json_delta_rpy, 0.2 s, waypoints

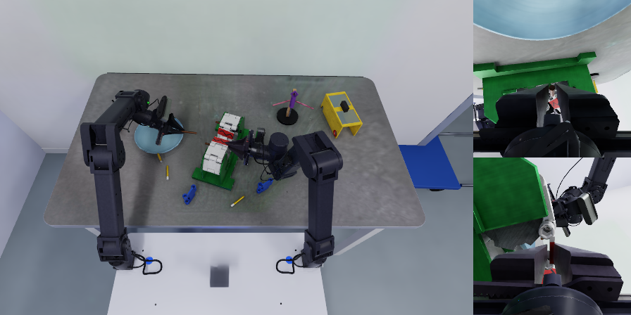R 381 -28 125, 27 96 2, 22 -8 97, 6. L 459 154 99, 1 -81 -59, 97 -15 21, 7. Camera -166 -34 928, 52 -2 -85, -1 -100 2

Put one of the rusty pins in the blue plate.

{"right": {"grip": 0.00}, "left": {"position": {"x": 4.4, "y": 30.6, "z": -7.7}, "rotation": {"roll": 3.6, "pitch": 3.0, "yaw": 5.2}, "grip": 0.00}}
